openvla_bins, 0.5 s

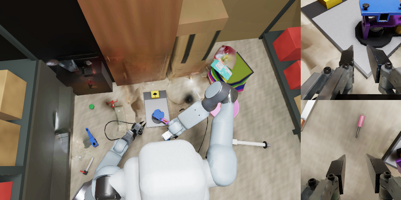R 156 261 1361, 1 33 94, -58 -76 28, 29. L -46 174 1403, 50 -44 74, 81 54 -22, 19. Camera 1493, -1 -34 -94

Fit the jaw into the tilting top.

138 153 124 129 140 162 72 86 135 100 140 141 134 50
